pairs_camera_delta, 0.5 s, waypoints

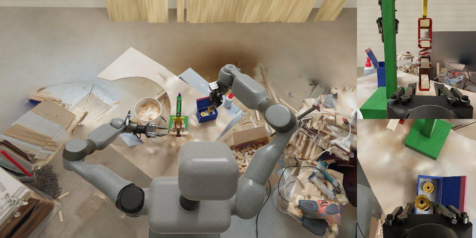R 199 -69 1335, -15 50 85, -39 -82 41, 31. L -77 76 1319, 99 10 9, -4 88 -47, 38. Camera 1295, -1 -47 -88

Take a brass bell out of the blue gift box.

R: position x=-52 y=+155 z=-22 rotation rx=-15.9 ry=-31.2 rz=+0.8 grip=-31 | L: position x=+0 y=+0 z=+0 rotation rx=+0.0 ry=+0.0 rz=-0.1 grip=+1
